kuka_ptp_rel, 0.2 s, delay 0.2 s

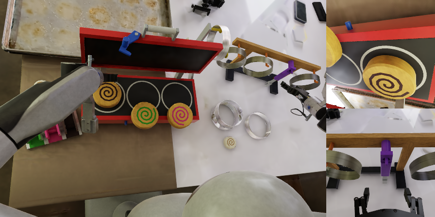R joints 56 104 -54 -91 102 39 -8, 461 -621 178, 76 -20 -62, -26 -96 0, 69. L joints -130 49 131 -101 25 -32 -27, 499 139 142, 43 -38 -82, 21 92 -33, 0. Camera 153 203 864, 29 -31 -91, -11 -95 29

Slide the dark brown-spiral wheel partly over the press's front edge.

R: GRIP(69.4)
L: PTP_REL {A1 1.18, A2 -0.54, A3 0.21, A4 0.77, A5 1.08, A6 0.63, A7 1.10}
